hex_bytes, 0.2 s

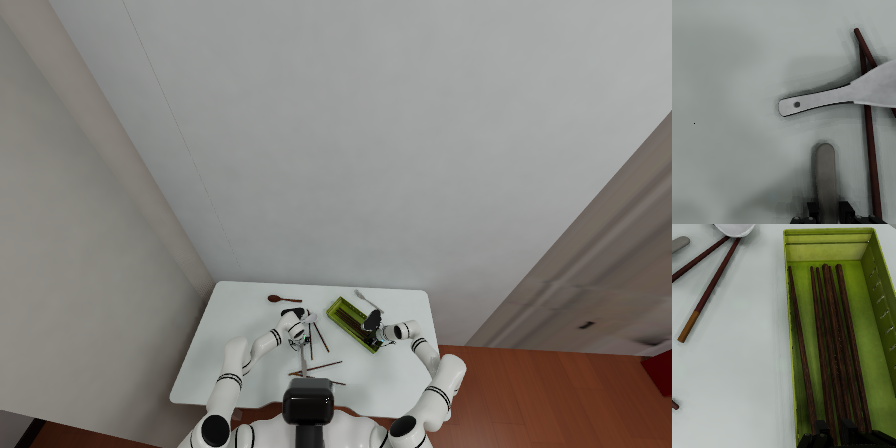R 143 1269 501, -32 91 26, 65 0 76, 15. L -166 1292 484, -2 98 18, 99 0 14, 21. Camera 1306, 0 72 70, 100 0 0

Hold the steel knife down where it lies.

8917D46C58197E77DCC447FE804817802801812B18
